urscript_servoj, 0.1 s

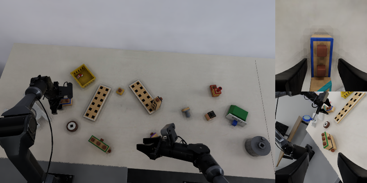R joints 19 74 -22 -84 -55 101, 179 -57 176, 16 91 -38, 50 -41 -76, 55. L joints 12 121 -77 -1 52 92, 380 369 24, -2 0 -100, -99 -17 2, 57. Camera 71 -36 966, 39 2 -92, 6 -100 0
servoj([0.3377, 1.2968, -0.3766, -1.4685, -0.9666, 1.7649]) # right
rq_move(114) # right
servoj([0.2152, 2.1090, -1.3460, -0.0212, 0.9055, 1.6094]) # left
rq_move(110) # left

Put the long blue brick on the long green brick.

rq_move(112) # right
servoj([0.2085, 2.1126, -1.3397, -0.0320, 0.8808, 1.6120]) # left
rq_move(112) # left
